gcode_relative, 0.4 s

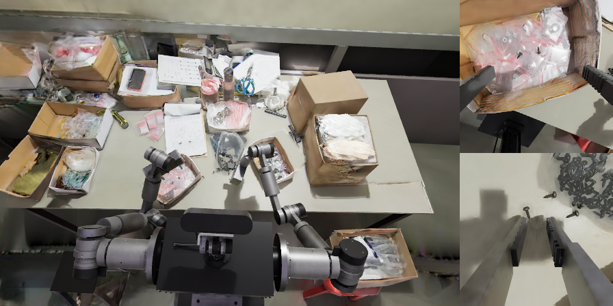R 456 -39 37, 8 22 -97, 96 -29 1, 20. L 409 251 140, 20 -6 -98, 54 -82 16, 91. Camera -107 -26 1298, 48 1 -88, 5 -100 2

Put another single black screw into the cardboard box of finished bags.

T1 G91 G1 X-7.3 Y13.3 Z-8.3 A0.7 B0.5 C0.3 S19.4
T2 G91 G1 X0.0 Y0.0 Z0.0 A0.0 B0.0 C0.0 S91.5
